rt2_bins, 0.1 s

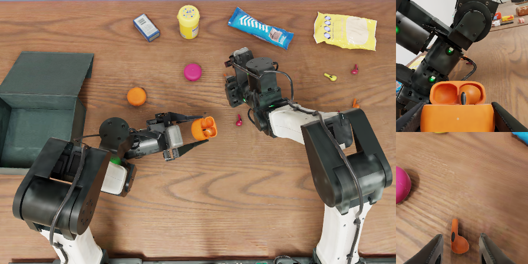R 485 -69 35, 71 33 -62, 41 -91 -1, 29. L 299 20 146, 23 -97 -1, -94 -22 -25, 49. Camera 31 31 906, 33 -1 -94, -1 -100 1

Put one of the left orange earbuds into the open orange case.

0 129 128 125 128 129 128 171 128 128 128 128 128 128 149
